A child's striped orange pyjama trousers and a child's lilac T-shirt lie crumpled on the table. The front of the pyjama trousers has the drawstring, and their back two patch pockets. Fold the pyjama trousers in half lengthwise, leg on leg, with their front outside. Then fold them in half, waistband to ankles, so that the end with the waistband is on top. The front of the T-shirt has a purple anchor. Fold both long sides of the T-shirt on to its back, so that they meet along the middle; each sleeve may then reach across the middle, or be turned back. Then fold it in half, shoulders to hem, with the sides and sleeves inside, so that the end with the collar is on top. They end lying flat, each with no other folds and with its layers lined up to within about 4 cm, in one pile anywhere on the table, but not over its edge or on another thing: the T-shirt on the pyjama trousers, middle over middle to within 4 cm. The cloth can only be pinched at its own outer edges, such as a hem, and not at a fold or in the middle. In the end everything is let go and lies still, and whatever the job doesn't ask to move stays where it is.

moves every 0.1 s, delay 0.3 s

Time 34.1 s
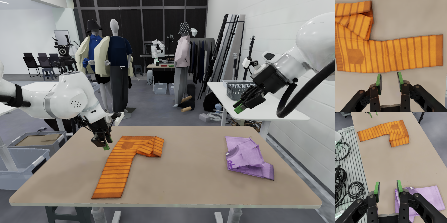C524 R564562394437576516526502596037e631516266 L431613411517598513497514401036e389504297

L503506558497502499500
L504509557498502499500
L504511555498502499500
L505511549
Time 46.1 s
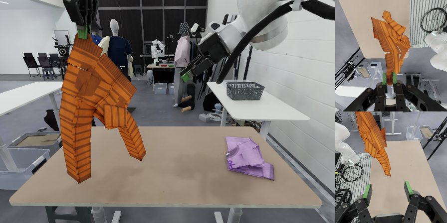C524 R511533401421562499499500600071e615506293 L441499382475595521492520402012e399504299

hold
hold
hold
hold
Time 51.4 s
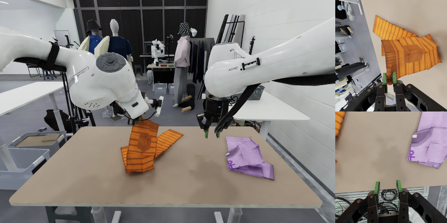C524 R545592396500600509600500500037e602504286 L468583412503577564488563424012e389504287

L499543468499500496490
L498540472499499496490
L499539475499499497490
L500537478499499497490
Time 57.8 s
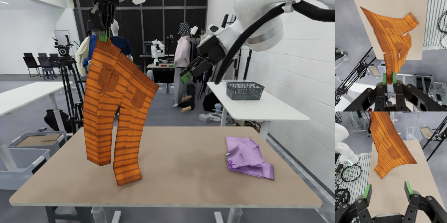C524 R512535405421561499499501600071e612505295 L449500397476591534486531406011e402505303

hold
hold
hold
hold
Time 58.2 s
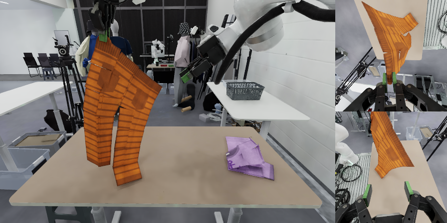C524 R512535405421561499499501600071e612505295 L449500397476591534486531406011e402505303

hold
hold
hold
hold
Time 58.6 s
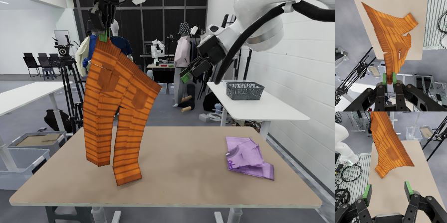C524 R512535405421561499499501600071e612505295 L449500397476591534486531406011e402505303

hold
hold
hold
hold
hold
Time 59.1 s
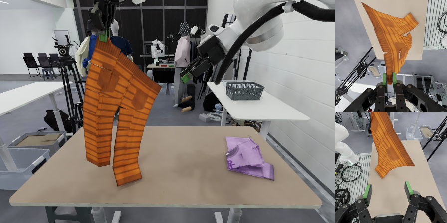C524 R512535405421561499499501600071e609506297 L449500397476591534486531406011e402505303

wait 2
R489500519505488498500
R477500538510475496500
R470501551510472495500
R480499532506483497500
R490493524505485498500
R497492514505487499500
R480510519504485497500
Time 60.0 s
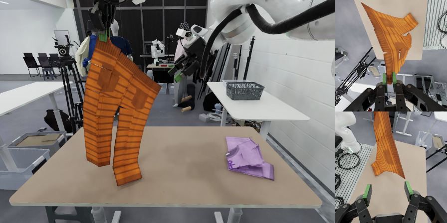C524 R502537418427566484470489595071e587508314 L449500397476591534486531406011e402505303

R467522521506485497500
R471520508503491498492
R478521496500497499492
R483518489500500500488
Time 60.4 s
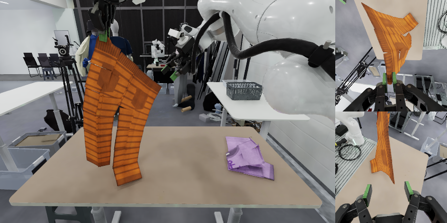C524 R495538426432569475451482585071e574517329 L449500397476591534486531406011e402505303

R487517493500500500494
R495509498500500500495
R501504500
R502499500500500499460
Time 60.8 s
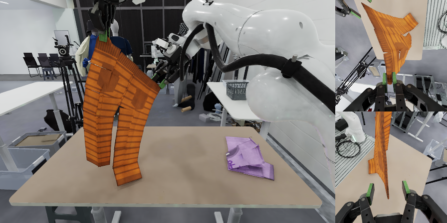C524 R486546425434570473446481582059e568521332 L449500397476591534486531406011e402505303

R501501500500500499460
R501502500499500499460
R501502500499500499460
R501501500500500500464
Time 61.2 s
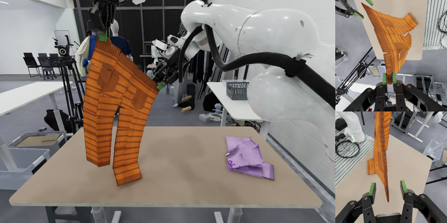C524 R485547424434570473446480582050e568521331 L449500397476591534486531406011e402505303

R500500500500500500472
R500500500500500500480
R500501500500500500488
R501500500500500500488
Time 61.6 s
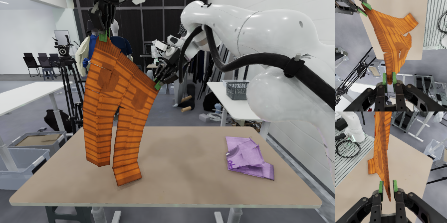C524 R485547424434570473446481582017e568521332 L449500397476591534486531406011e402505303

R500500500500500500488
hold
hold
hold
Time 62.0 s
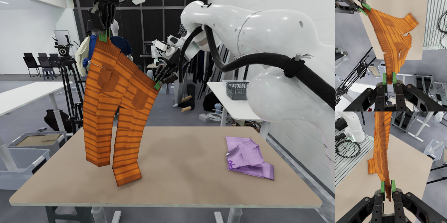C524 R485547425434570473446481582013e568521332 L449500397476591534486531406011e402505303

hold
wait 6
R516485492501507492490 L502501493499500495490
R532470485501513484490 L504501487497499491490
R538458476502515481490 L504502485496498488490
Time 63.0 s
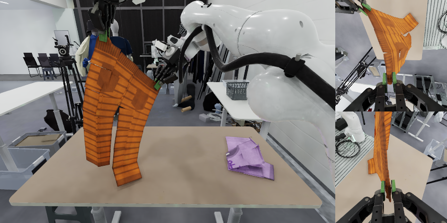C524 R485547424434570473446481582013e569520331 L449500397476591534486531406011e401505303

R537465477502515481490 L505503487497498489490
R534473478503515482490 L509506490497499489490
R533469473503515484490 L510505489497499490490
R534469469503515486490 L511506492496498490490
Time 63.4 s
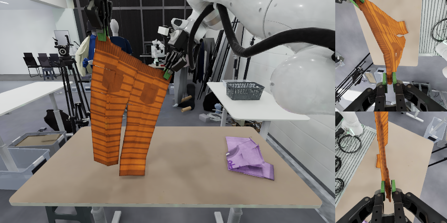C524 R498534418447584486459490591013e575513322 L451500392488595529491528405011e398504300

R533474469504514486490 L514507493496498491490
R527479468504513487490 L516507494497499492490
R525481467504512489490 L517505494497499492490
R523485469504511490490 L518504494497498493490
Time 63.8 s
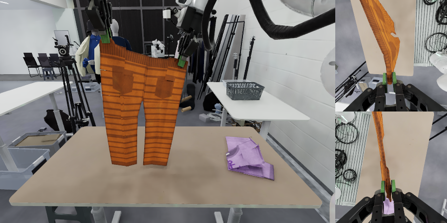C524 R511523409464593498476492597013e583508313 L454502388499597525496525403011e394504297

R521488468504510491490 L519504495498498493490
R520490469504510492490 L520503496498499494490
R520491470504510493490 L520503495498499494490
R512496482502506496490 L511502497498499497490
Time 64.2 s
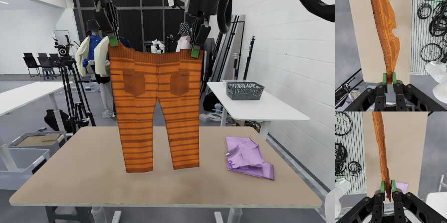C524 R523513394483598511494488599013e596505304 L462504385511597520501520402011e393504296

R503501495 L505501499
R499504504
R499502501
hold
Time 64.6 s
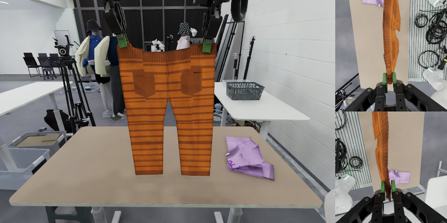C524 R529509384492598517504483598013e603505300 L468505384516597518503518402011e393504297

hold
hold
hold
hold
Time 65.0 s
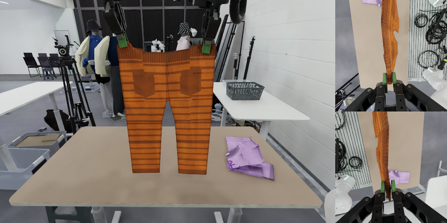C524 R529509385492598517504483598013e603505300 L468505384516597518504517402011e393504297

hold
hold
hold
hold
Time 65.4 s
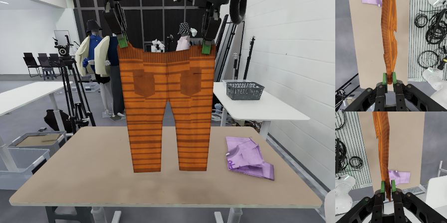C524 R529510385492598517504483599013e603505300 L468505384516597518504517402011e393504297

hold
hold
hold
hold
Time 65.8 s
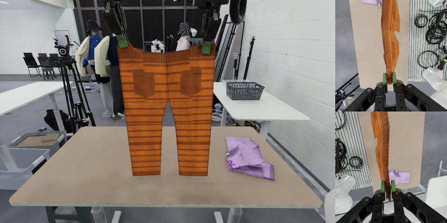C524 R529510385492598517504483599013e603505300 L468505384516597518504517402011e393504297

hold
hold
hold
hold
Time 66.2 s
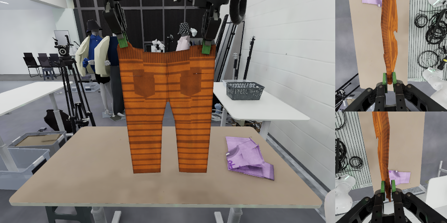C524 R529510385492598517504483599013e603505300 L468505384516597518504517402011e393504297

hold
hold
hold
hold
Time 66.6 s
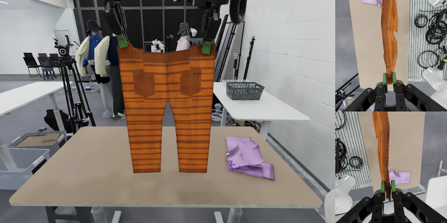C524 R529510385492598517504483599013e603505300 L468505384516597518504517402011e393504297

hold
hold
hold
hold
